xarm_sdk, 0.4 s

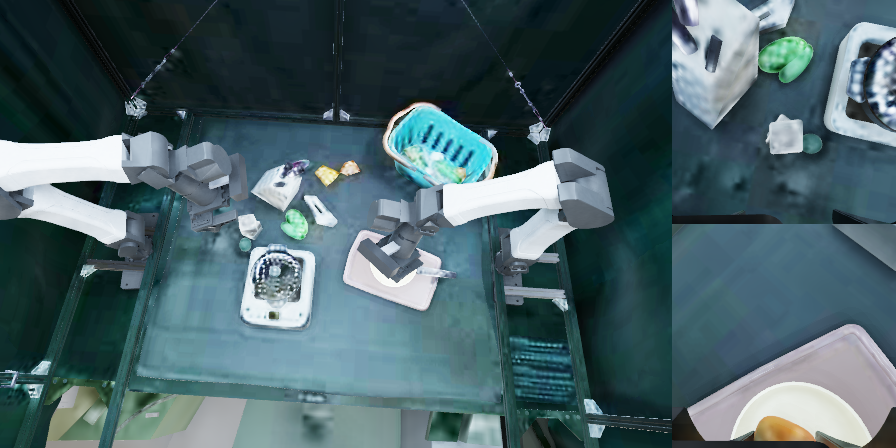R -31 -175 39, -43 25 -87, 70 69 -15, 49. L 49 250 135, 7 -33 -94, -98 -20 0, 74. Camera -307 -27 945, 39 0 -92, 4 -100 2
right.set_servo_cartesian([-31.4, -175.4, 38.8, -170.3, -28.3, 129.9])
right.set_gripper_position(561)
left.set_servo_cartesian([48.8, 250.1, 135.2, 179.9, -19.6, -78.4])
left.set_gripper_position(848)

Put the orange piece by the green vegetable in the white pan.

right.set_servo_cartesian([-30.2, -167.3, 33.7, -170.8, -28.9, 129.7])
right.set_gripper_position(419)
left.set_servo_cartesian([48.8, 250.4, 135.1, 179.9, -19.6, -78.4])
left.set_gripper_position(850)
